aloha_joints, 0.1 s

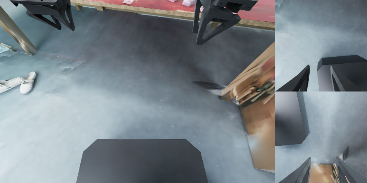R joints -108 41 98 -109 -104 19 85, 480 -127 111, 0 9 -100, 100 -8 0, 45. L joints 106 -50 -98 117 102 61 -74, 543 234 95, 26 -2 -97, -8 -100 0, 38. Torso joints 260. Base. Camera 219 25 275, 51 0 -86, 0 -100 1
[1.854, -0.877, -1.710, 2.038, 1.780, 1.064, -1.291, 0.38, -1.887, 0.714, 1.708, -1.898, -1.819, 0.325, 1.477, 0.45, 0.260, 0.000, 0.000, 0.000]

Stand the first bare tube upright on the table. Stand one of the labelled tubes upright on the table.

[1.854, -0.877, -1.710, 2.038, 1.780, 1.064, -1.291, 0.37, -1.887, 0.714, 1.708, -1.898, -1.819, 0.325, 1.477, 0.45, 0.260, 0.010, -0.001, 0.001]
